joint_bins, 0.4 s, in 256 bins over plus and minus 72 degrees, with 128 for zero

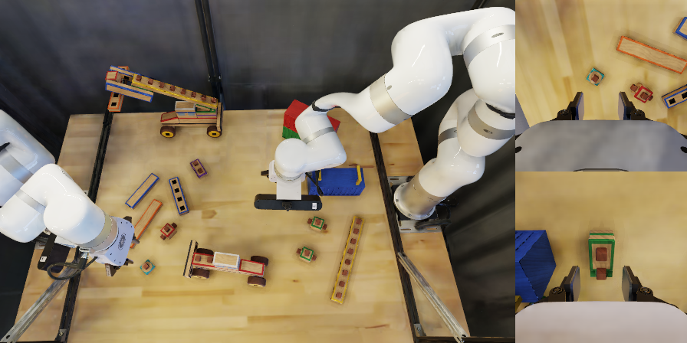R joints 161 -6 -166 38 -30 36 -66, 76 -147 65, 26 -3 -96, 7 100 -1, 49. L joints -44 -27 13 25 7 51 155, -149 268 155, 0 1 -100, 98 -18 0, 44. Camera -350 -63 988, 44 0 -90, -4 -100 -2

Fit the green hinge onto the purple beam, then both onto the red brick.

128 123 127 128 122 124 133 143 128 128 128 128 128 128 128 130
